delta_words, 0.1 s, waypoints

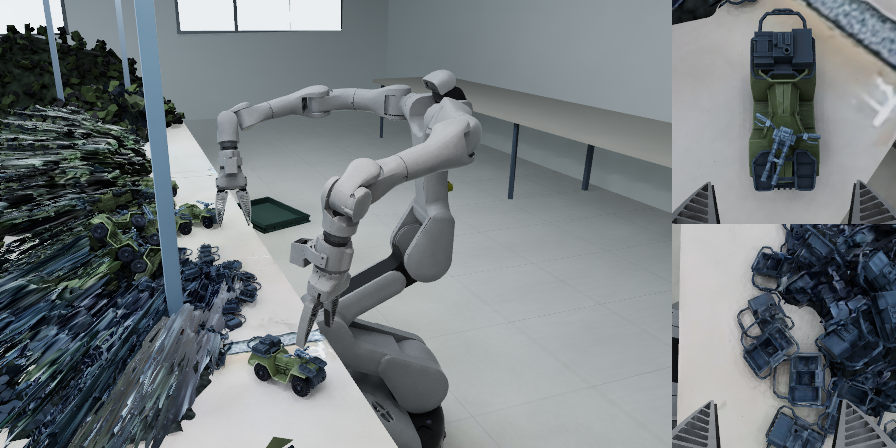R -335 669 1845, 9 90 -43, -98 -1 -22, 84. L -46 681 1166, -19 97 13, 55 0 84, 96. Base. Camera 839, 0 34 94, 100 0 0

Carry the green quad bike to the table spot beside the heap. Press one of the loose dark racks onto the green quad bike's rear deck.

R away 1 tipaway 0 open 2 L right 2 down 3 open 2 B500500499
